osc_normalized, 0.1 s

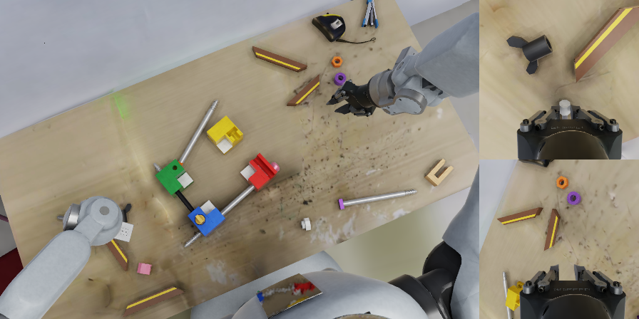R 395 -320 138, 28 27 -92, -78 -49 -38, 25. L 415 362 13, 26 33 -91, -79 62 0, 18. Camera 145 41 1239, 20 -9 -98, -42 -91 0

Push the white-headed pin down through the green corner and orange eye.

[0.000, 0.000, 0.000, 0.000, 0.000, 0.000, 0.48, -0.001, -0.010, 0.082, 0.000, 0.000, 0.000, 1.00]
